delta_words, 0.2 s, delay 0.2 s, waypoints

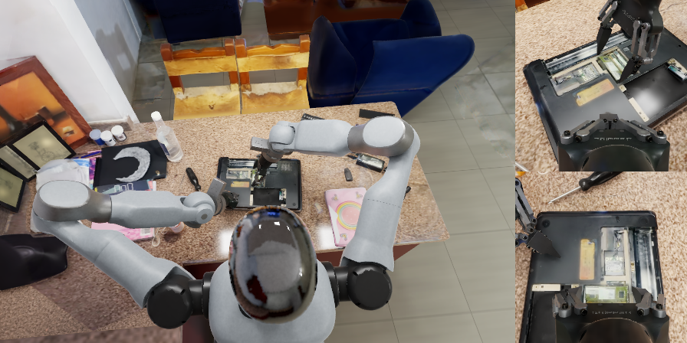R -44 1099 600, -37 93 2, 5 0 100, 79. L -102 1099 520, 33 78 52, 84 0 -54, 0. Camera 1139, -2 87 49, 100 2 0

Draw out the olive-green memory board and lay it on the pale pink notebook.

R left 1 tipleft 1 close 53 L left 1 down 4 cw 1
